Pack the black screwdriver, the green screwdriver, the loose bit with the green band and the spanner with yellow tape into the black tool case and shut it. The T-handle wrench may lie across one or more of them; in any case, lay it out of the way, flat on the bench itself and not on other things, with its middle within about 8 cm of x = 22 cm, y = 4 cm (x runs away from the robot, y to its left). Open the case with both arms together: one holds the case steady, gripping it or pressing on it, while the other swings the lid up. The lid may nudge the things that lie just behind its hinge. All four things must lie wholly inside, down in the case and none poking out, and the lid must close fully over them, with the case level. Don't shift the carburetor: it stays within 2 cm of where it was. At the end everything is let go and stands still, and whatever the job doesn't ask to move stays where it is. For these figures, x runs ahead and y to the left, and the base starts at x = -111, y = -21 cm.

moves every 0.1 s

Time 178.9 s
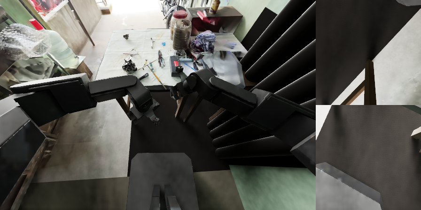C561 R529613330476593529588508547099e606571278 L483623302500600500424500435099e413556294

B520506495
B520506495
B520506494
B520506494
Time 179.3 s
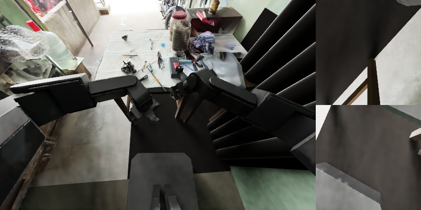C560 R528612333475593528586508550099e607569282 L483622303500600500426500433099e414555293

B520505494
B520505494
B520506494
B520506494
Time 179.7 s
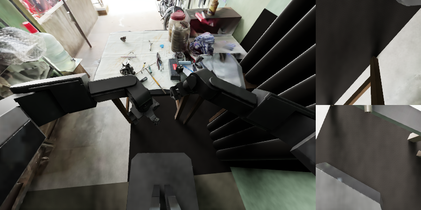C560 R527612332475593528587508549099e606569282 L483622303500600500426500433099e413555294

B520506494
B520506494
B520506494
B520506494
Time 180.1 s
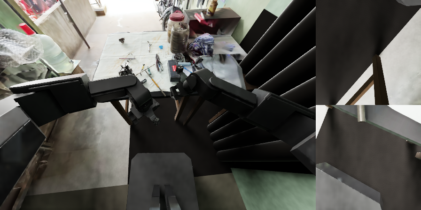C560 R525613329475593528587508549099e604571278 L481623299500600500426500433099e411556290

B520506494
B520506494
B519506494
B519506494
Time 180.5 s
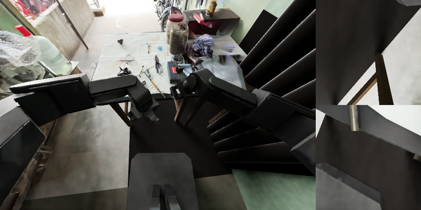C560 R531612331475593528587508548099e610569280 L486622302500600500425500434099e416555294

B519506494
B520506494
B520506495
B520506494
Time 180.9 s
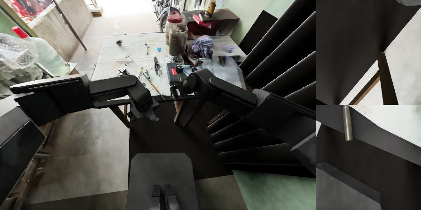C560 R528611332475593528587508548099e607569281 L483622303500600500425500434099e413554295

B520506494
B520506494
B520506494
B520506494
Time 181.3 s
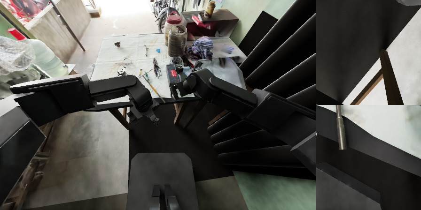C560 R528612334476593529588508547099e606570281 L483623305500600500424500435099e413555298

B520506494
B520506494
B520505494
B520505494
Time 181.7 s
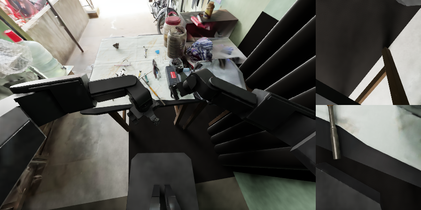C560 R527613334476593529588508547099e605570282 L482623306500600500424500435099e412556298

B520506494
B520506494
B520506494
B520506494
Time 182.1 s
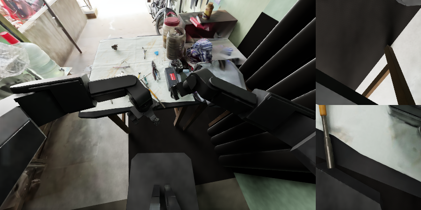C560 R529612335475593528587508549099e608569285 L484622306500600500426500433099e414555297

B520506494
B520506494
B519506494
B519506495
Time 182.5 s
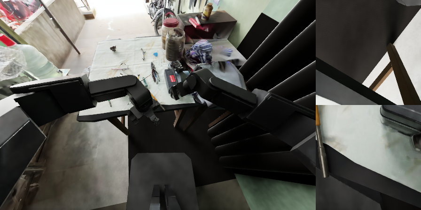C560 R527611334476593528587508548099e605569282 L482622305500600500425500434099e412554296

B519506495
B520506494
B520506494
B520506494
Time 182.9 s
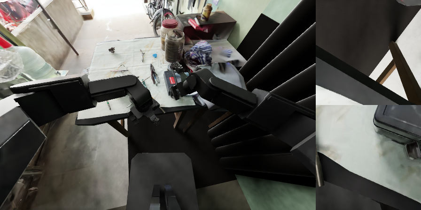C560 R523610338475593528587508549099e602568287 L479621308500600500426500433099e409554299

B520506494
B520506494
B520505494
B520505494
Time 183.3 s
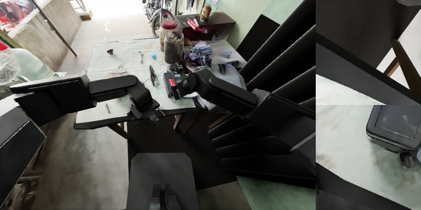C560 R528612331475593528587508549099e607570280 L483623302500600500425500433099e413555293

B520505494
B520505494
B520505494
B520505494
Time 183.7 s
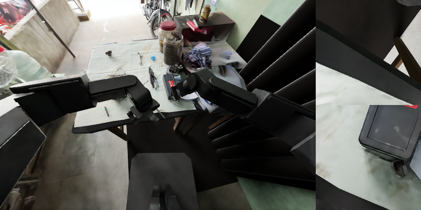C560 R528611331476593528587508548099e606569280 L483622302500600500425500434099e413554294

B520505494
B520505494
B520505494
B520505494
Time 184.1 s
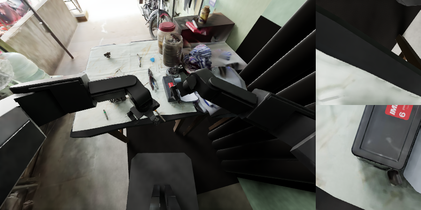C560 R527612335476593528587508548099e605570283 L482623306500600500425500434099e412555298

B520505494
B520504494
B520504494
B520504494
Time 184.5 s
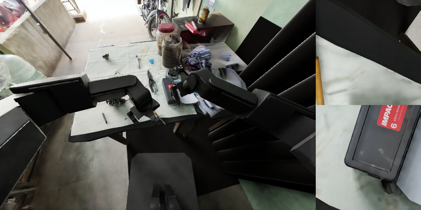C560 R528611334476593528587508548099e606569283 L483622305500600500425500434099e413554297

B520504494
B520505494
B520505494
B521505495
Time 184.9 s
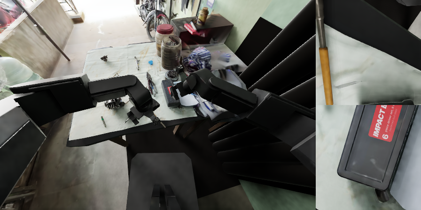C560 R529613331476593528587508548099e607570279 L483623302500600500425500434099e414556293

B521505495
B521504494
B520504494
B520504494
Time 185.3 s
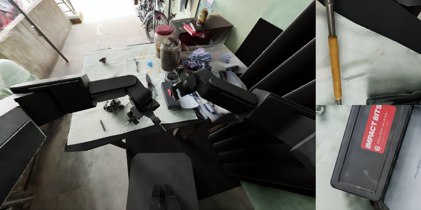C560 R527609330475593528587508549099e605567279 L482620301500600500426500433099e412552292

B520505494
B520505494
B520505494
B520505494
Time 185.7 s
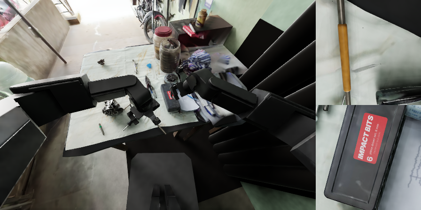C560 R528610333475593528587508548099e606568281 L483621304500600500425500434099e413553295

B520504494
B520504494
B521504494
B521505494
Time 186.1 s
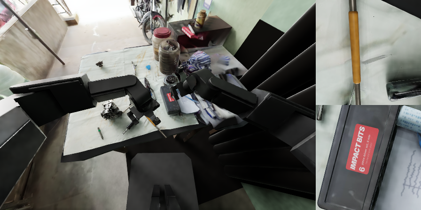C560 R526611333476593528587508548099e604569281 L480621304500600500425500434099e411554296

B521505494
B520505495
B520505494
B520505494
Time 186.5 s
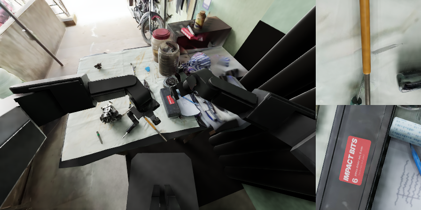C561 R528612332476593528587508548099e607570280 L483623303500600500425500434099e413555294

B515503496
B511502498
B506501499
hold
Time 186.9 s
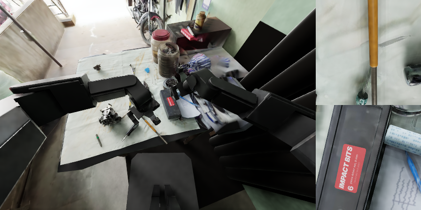C560 R530612331476593528587508548099e609570280 L485623302500600500425500434099e415555294

hold
hold
L500510497500499500460
L501520494500499500460
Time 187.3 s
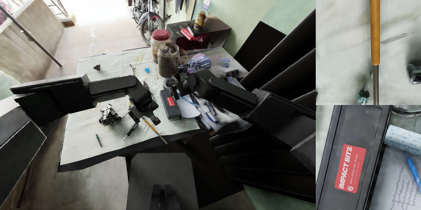C560 R530612331476593528587508548099e609570280 L485625302500600501425501434075e416557293

L502529487498498500460
L503530490498497500475
L505522493499498499491
L506517496
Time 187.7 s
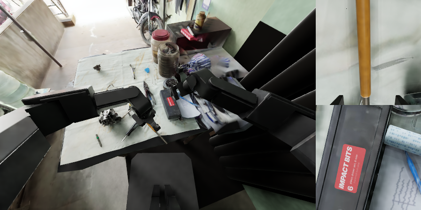C560 R530612331476593528587508548099e609570280 L485635299500600501426500433040e416564289

L504515497e506506499
L504514497e507505500
L502510498
L503509498
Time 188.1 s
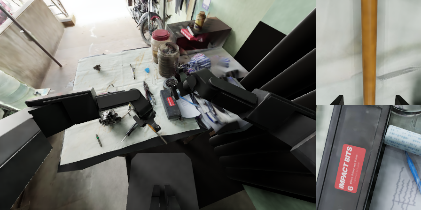C560 R530612331476593528587508548099e609570280 L485639300501600501427502432040e417566289

L503510497
L502510496
L502510496
L503510496
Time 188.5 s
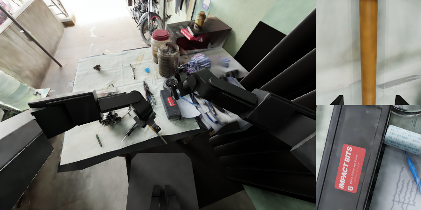C560 R530612331476593528587508548099e609570280 L485642299501600501427501432040e418567288

L503508497
L503505497
L502503497
L503503497
L503503497
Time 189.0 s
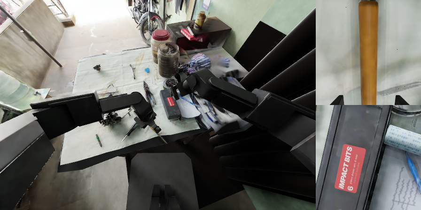C560 R530612331476593528587508548099e609570280 L486643299501600501427501432040e418568288

L502502498
hold
hold
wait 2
L500499499500500500460
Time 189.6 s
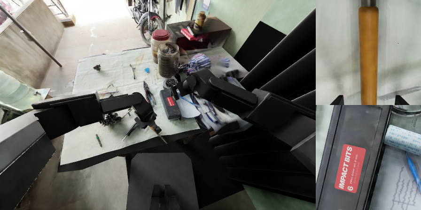C560 R530612331476593528587508548099e609570280 L486644299500600501427501432032e419568288

L500499500500500500460
L501499500500500500475
L500499500500500500490
L500499500500500500491
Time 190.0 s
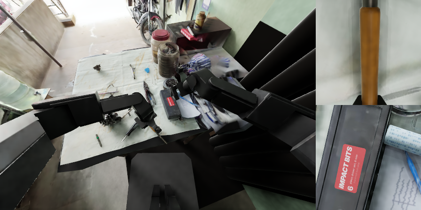C560 R530612331476593528587508548099e609570280 L486644299501600501427501432010e419568288

L500499500500500501491
L507496504
L513494509
L514483511
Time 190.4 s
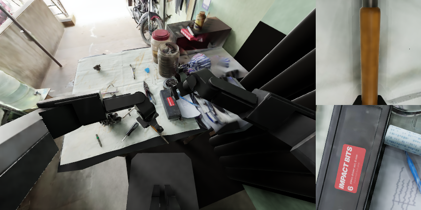C560 R530612331476593528587508548099e609570280 L488644299499600500427500432011e421569289

L512473511
R496502500499503498500e495493509 L504462516
R492504499498506497500e489494514 L502456516503501498490
R489504498498505497500 L501455513503502498490
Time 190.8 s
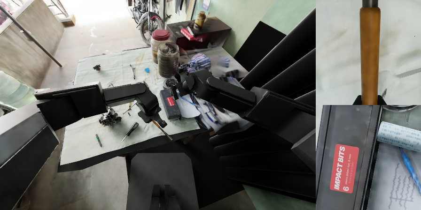C560 R531613331480594529590506542099e608568282 L492634302499600498428498431011e423563293

R482507497497506497500 L489462516503504499490
R480510497497508495500 L476469522503506500490
R479510497497508495500 L468472526503505500490
R485506499498504497500e482491518 L478478521503502500490e484471504
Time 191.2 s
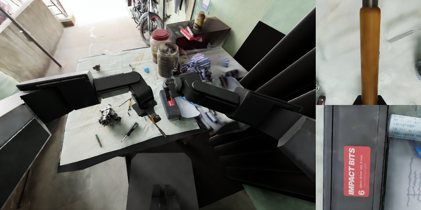C560 R524617329488596526595504531099e598570287 L486623306500600497422498437011e418554296

R490505500499503498500e487487517 L480477521503501499490e485470504
R495502503500505496500 L473476524503505501490
R492505501499505496500 L467474524502504500490
R489505498 L479479520
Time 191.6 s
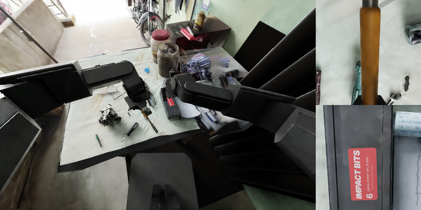C560 R522619329493597525597501525099e593568292 L478618312500600498418498443011e414548296

R493501500e493490509 L479478521503500499490e485476498
R500499502e498487509 L472477523502504500490e483477497
R501497503 L464470529504504501490
R500499500 L480478516503501498490
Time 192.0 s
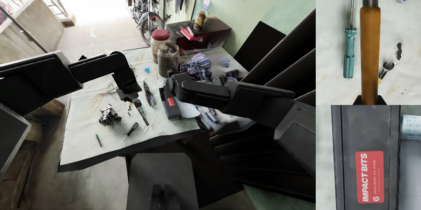C560 R521618330493597525597500525099e592565294 L468613320499600498416498446011e409541295

L481480512502504498490e486465499
R501501499 L474481514502506498490e486446501
Re500490505 L458476519503506502490
Re500489506 L468483513503504503490
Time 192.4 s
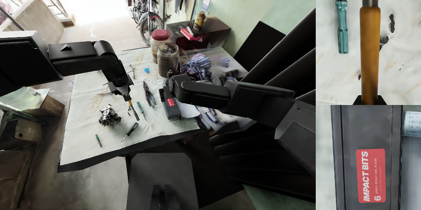C560 R521620329494597524597500525099e591565295 L459609326500600500412500453011e405526295

R501496502 L472490506501503502490
R499496503 L470494507500506500490
R499498500 L455489513502506501490e487461489
L466488511502502501490e489472490
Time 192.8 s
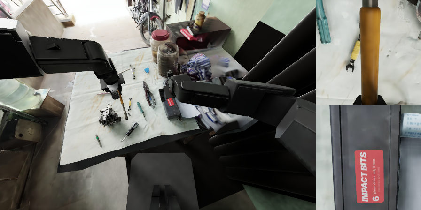C560 R521619330494597525597499525099e591563296 L449608328501600499408500462011e403517294

R500498500 L467492509502501502490
R499498500 L467495511502504500490
Re500492504 L454494512501503501490
Re500492504 L464492512
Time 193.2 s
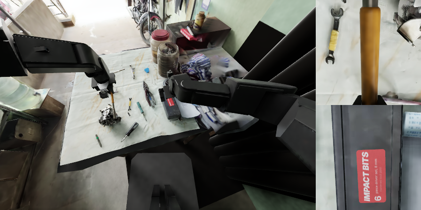C560 R520619329493597524597501525099e591562296 L438609330500600498405499469011e400512291

R500497501 L467496510502500501490
L466500509502504500490e482503484
L454501509502502501490e477506479
L467502504501498498490
